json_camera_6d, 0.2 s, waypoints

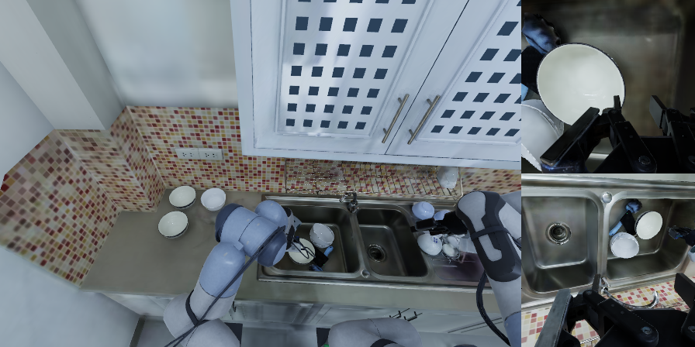R 590 215 855, -32 43 85, -95 -19 -26, 88. L 143 398 1269, 12 67 74, -99 2 14, 40. Camera 1345, 0 -67 -74
{"right": {"position": [0.590, 0.215, 0.855], "rotation": [-0.050, 0.884, -0.465, -0.946, -0.192, -0.262], "gripper": 0.088}, "left": {"position": [0.143, 0.398, 1.269], "rotation": [-0.077, 0.746, -0.662, -0.989, 0.025, 0.144], "gripper": 0.040}}

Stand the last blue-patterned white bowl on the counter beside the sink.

{"right": {"position": [0.590, 0.215, 0.855], "rotation": [-0.052, 0.883, -0.467, -0.945, -0.195, -0.263], "gripper": 0.088}, "left": {"position": [0.148, 0.394, 1.269], "rotation": [-0.054, 0.747, -0.662, -0.988, 0.056, 0.144], "gripper": 0.040}}
